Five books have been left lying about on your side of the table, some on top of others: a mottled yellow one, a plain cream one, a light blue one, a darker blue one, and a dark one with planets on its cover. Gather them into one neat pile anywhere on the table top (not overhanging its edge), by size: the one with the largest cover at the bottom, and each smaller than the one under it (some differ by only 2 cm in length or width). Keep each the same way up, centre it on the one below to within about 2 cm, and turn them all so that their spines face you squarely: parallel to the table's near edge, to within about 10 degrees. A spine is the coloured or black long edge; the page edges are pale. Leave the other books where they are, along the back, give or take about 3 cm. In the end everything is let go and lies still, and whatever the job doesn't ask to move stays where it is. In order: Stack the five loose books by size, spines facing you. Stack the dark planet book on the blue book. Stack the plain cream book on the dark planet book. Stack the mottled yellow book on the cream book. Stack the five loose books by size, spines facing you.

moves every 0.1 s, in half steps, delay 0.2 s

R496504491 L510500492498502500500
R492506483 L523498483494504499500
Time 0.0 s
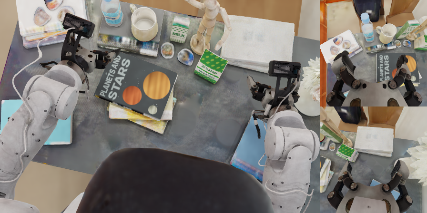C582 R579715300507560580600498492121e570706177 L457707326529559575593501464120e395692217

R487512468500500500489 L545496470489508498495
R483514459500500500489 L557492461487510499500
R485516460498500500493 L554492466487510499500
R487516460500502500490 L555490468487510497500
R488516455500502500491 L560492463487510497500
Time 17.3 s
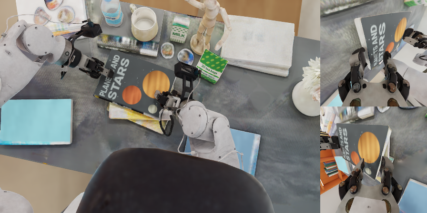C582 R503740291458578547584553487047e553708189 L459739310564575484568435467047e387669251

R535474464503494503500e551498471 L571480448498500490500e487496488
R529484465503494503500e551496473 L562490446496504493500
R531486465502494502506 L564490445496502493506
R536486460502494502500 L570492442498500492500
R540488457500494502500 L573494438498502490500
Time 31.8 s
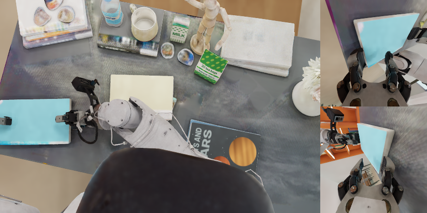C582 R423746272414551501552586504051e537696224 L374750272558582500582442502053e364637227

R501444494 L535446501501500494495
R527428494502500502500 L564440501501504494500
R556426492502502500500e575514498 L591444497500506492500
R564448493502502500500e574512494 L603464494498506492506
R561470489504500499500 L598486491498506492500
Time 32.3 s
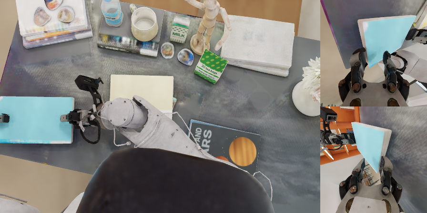C582 R431739272417555503555583502045e545698224 L381739273558582500582442501047e365626229

R559480489502500498500 L597492494500506492500
R559482489500500498500 L598492500502504491500
R561482491500500498500 L599490504502504491500
R561484489500502498500 L599490504502506491500
R559486488502502498500e547506472 L599490504502506491500
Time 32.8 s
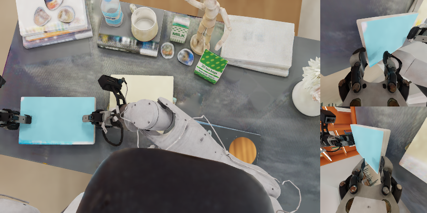C582 R449737271420560505560580501045e561700220 L400738272558581497581442500046e366620231

R560486485500500498500e545504470 L600490501502504489500
R559486488500500498500 L598490502502504489500
R561486487500502498500 L598488502502504491500
R560488485502502498500 L600488499502506491500
R560488485500500498500 L600488497502506489500
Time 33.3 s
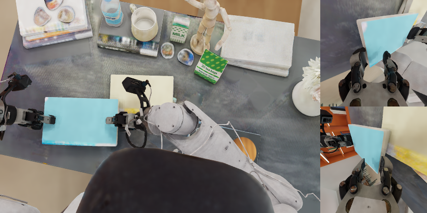C582 R467736270424565507565576499045e574700215 L418739272559581496581441498046e365624230

R560488483500500498500 L599486495502504489500
R560488485500502498500 L599486495502504489500
R557488482500502498500 L597486496502506489500
R550488483500500498500 L591484495502506489500
R539488483500500498500 L579482496502504491500
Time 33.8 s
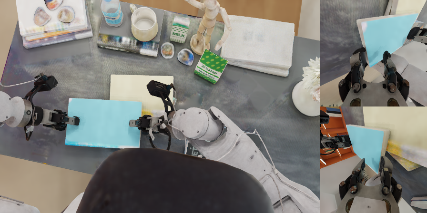C582 R485737267428569510569572497045e586697208 L436739271560580494580440496046e364634228

R528488486e518496478 L568484494502504491500
R519488486e512498479 L558484494502504491500
R512488487498498502500 L552484495500502492500
R508488488 L546484494500502492500
R502488489 L542486495500504492500
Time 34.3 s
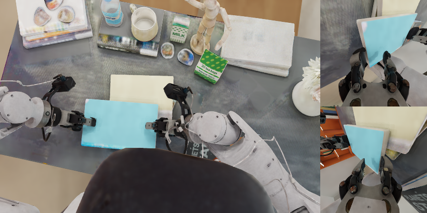C582 R495737266431572511572570495045e593695203 L447739270560579494579439495046e365642227

R500486490 L538486494500504492500
R499486488501498504500 L538486494500502492500
R498486488 L537488492501502494500
R498488488 L537488492501502494500
R494486491 L533488491500502492500
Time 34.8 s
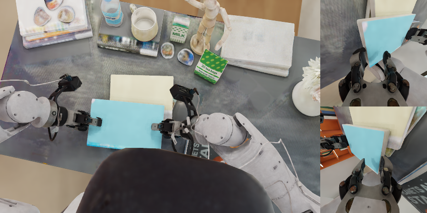C582 R499737265432572511572569495045e595693202 L451739270561579493579439494046e365646226

R488486492 L527488492500504492500
R484486493 L523488493501504494500
R484486493 L523486493501502494500
R484486493 L523486493499502494500
R484486493 L523488491498502492500e501512494
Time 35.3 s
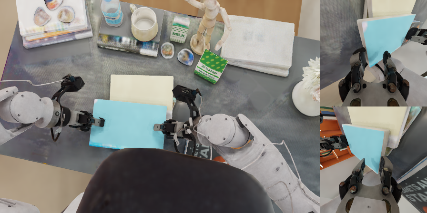C582 R500737265432573511573569495045e596693201 L452739270561579494579439493046e366648226

R484486493 L523488493500502492500
R484486493 L523488493500502492500
R484486491 L523486493500502492500
R484486491 L523486493500502492500
R484486493 L521486493501502494500
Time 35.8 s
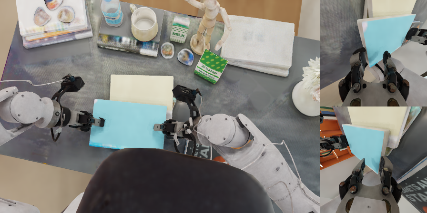C582 R500737265432573511573569495045e596693201 L452739270561579493579439494046e366648226

R484486493 L521486493501502494500
R484486493 L521486493498502492500
R484484493 L521488493498502492500
R484484493 L521488493501502494500
R484486493 L522488495501502494500
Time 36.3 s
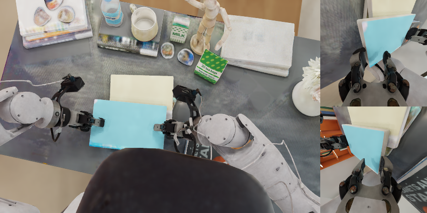C582 R500737265432573511573569495045e596693201 L452739270561579493579439494046e366648226

R484486493 L523488493501502494500
R484486493 L521488493501502494500
R484486491 L521488493500502492500
R484486491 L521488493498502492500
R484486493 L521488493499502494500
R484486493 L521486493501502494500
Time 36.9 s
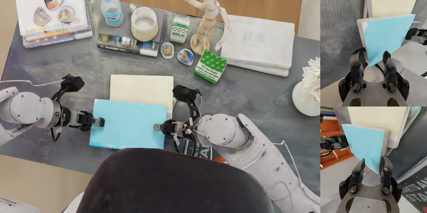C582 R500737265432573511573569495045e596693201 L452739270561579493579439494046e366648226

R484486493 L521486493501502494500
R484486493 L521488493500504492500
R484486493 L521488493498502492500
R484486493 L521488493499502494500
R484486493 L522486495501502494500
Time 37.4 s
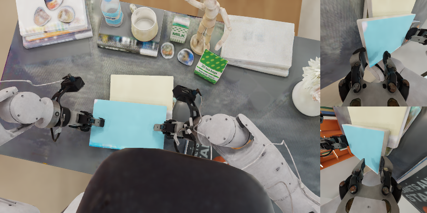C582 R500737265432573511573569495045e597692201 L452739270561579493579439493046e366648226

R484486493 L522486495501502494500
R484486493 L522488495501502494500
R484486493e514484519 L521488493501502494500
R484486493e530464537 L521488493501502494500
R486486491e534454546 L523486493500502492500
R486488491500494502500e531452549 L523486493500502492500
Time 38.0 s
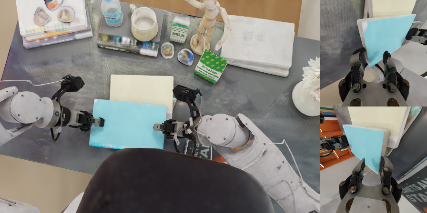C582 R500737265432572512572569494045e599689204 L452739270561579494579439494046e366648226

R486488491500494502500e527450549 L523486491498502492500
R484486493503494503500e524446548 L523486491499502494500
R487486495503494503500e521446549 L523486493501502494500
R487484495501496504500e516444548 L523486493500504492500
R487484495501496504500e512442548 L523486493500504492500
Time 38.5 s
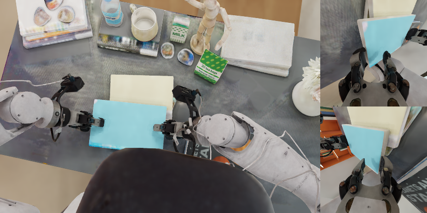C582 R500737264432573511573568494045e606676215 L452739270561579494579439494046e366648226

R485484495503494505500e508440549 L523486495500502492500
R485484495503494505500e502440549 L523486495501502494500
R485486495501496504500e498440549 L523486495501502494500
R485484495e492440549 L523486495500502492500
R485484497503496503500e488438548 L523486493500502492500
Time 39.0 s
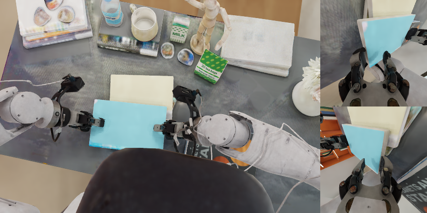C582 R500737264432573511572569494045e608662226 L452739270561579493579439494046e366648226

R485484497503496503500e483438546 L523486493500502492500
R485484495503494503500e479438545 L521488493498502492500
R485484495503494503500e475440544 L523488493498502492500
R485484497501496506500e470440541 L523486493501502494500
R485484497501496506500e466442540 L522486495501502494500
